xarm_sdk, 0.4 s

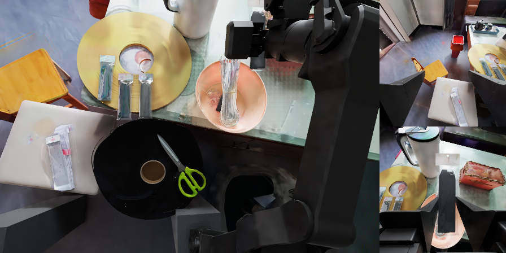R 492 -399 281, 63 -3 -78, 4 -100 7, 30. L 351 314 287, 78 2 -63, 1 -100 -2, 86. Camera 230 -192 602, 20 -14 -97, -3 -99 14
right.set_servo_cartesian([491.8, -398.8, 281.2, 175.1, -38.7, 5.5])
right.set_gripper_position(296)
left.set_servo_cartesian([350.6, 313.8, 287.3, -178.2, -50.8, -0.8])
left.set_gripper_position(850)

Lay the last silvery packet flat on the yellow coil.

right.set_servo_cartesian([496.1, -386.1, 294.1, 175.1, -39.2, 5.4])
right.set_gripper_position(226)
left.set_servo_cartesian([350.6, 313.9, 287.6, -178.2, -50.9, -0.7])
